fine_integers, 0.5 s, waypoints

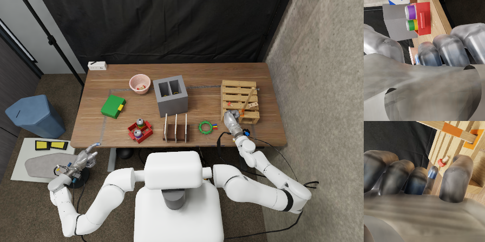R 465 -380 155, 70 -59 -40, -71 -62 -34, 37, tips -50 -146 219, -51 -203 220, -19 -163 137, 2 -167 131, 22 -172 125. L 272 461 130, 23 -97 7, 75 13 -65, 91, tips -54 115 214, -58 225 215, -11 152 136, 10 155 132, 31 158 127. Camera -188 -30 1350, 46 -1 -89, -4 -100 -1
46488,-37975,15515,21418,-12744,16112,3745,-4952,-14564,21907,-5108,-20252,22039,-1855,-16322,13660,152,-16720,13105,2178,-17163,12530,27250,46085,13022,5396,16602,-15916,9119,-5354,11530,21368,-5809,22544,21452,-1070,15207,13647,969,15488,13167,3067,15785,12653

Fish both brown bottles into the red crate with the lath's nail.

45603,-41518,14367,21183,-6486,20897,4000,-4953,-14567,21906,-5084,-20206,22031,-1856,-16323,13659,146,-16728,13094,2177,-17164,12529,27253,46076,13047,5406,16605,-15918,9178,-5388,11577,21376,-5767,22461,21484,-1070,15208,13646,967,15492,13162,3067,15785,12652
